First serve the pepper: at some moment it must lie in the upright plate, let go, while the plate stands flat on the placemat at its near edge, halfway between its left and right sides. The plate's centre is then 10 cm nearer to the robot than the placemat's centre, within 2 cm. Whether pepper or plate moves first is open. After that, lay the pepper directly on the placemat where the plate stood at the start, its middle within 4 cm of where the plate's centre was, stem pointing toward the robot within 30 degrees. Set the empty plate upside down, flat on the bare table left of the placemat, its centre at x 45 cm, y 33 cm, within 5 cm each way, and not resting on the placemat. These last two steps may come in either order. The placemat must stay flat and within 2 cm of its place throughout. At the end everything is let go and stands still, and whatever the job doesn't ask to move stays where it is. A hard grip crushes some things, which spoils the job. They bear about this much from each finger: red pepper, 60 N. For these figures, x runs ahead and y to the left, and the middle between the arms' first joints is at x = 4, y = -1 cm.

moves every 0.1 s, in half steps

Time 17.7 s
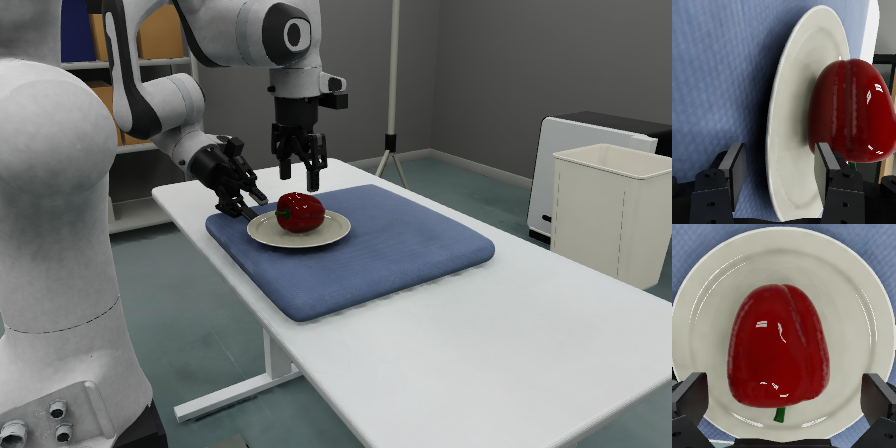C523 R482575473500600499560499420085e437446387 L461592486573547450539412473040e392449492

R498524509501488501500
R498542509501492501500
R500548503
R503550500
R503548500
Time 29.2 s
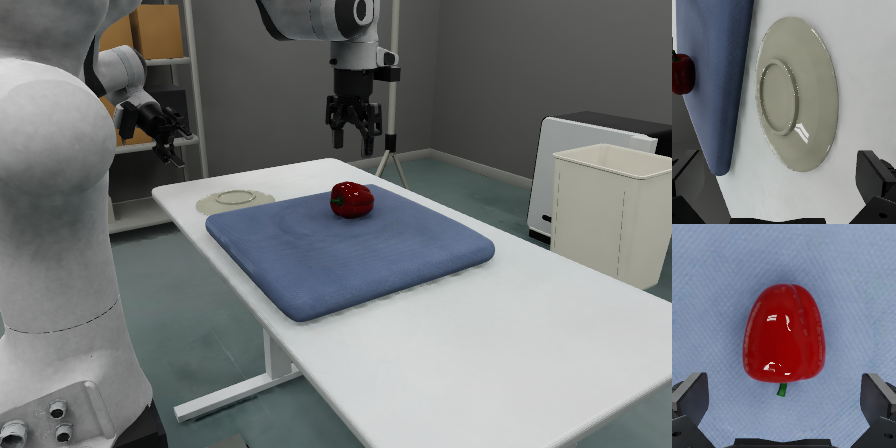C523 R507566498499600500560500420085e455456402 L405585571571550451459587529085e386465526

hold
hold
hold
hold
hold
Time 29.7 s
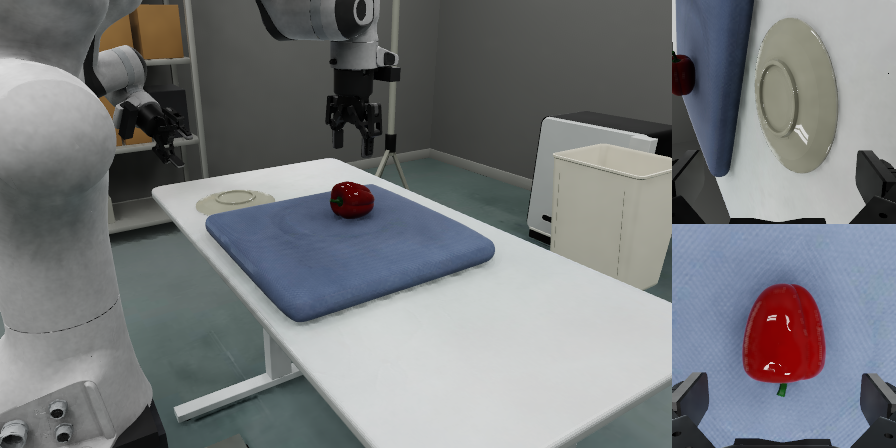C523 R507566498499600500560500420085e455456402 L405585571571550451459587529085e386465526

hold
hold
hold
hold
hold
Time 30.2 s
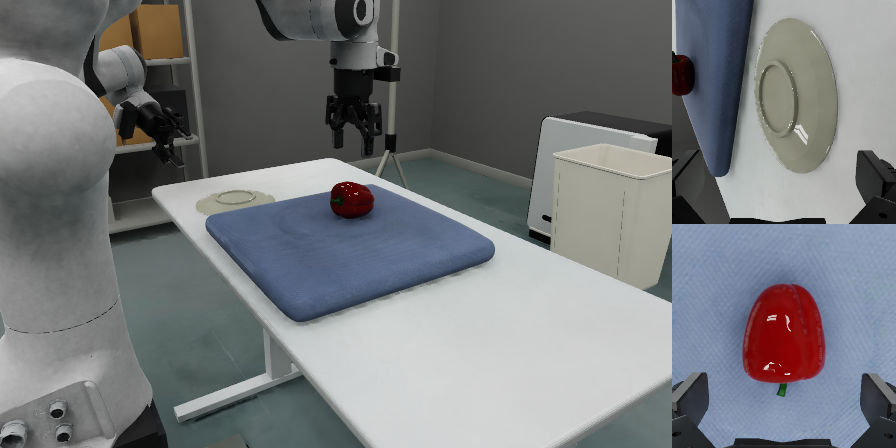C523 R507566498499600500560500420085e455456402 L405585571571550451459587529085e386465526

done
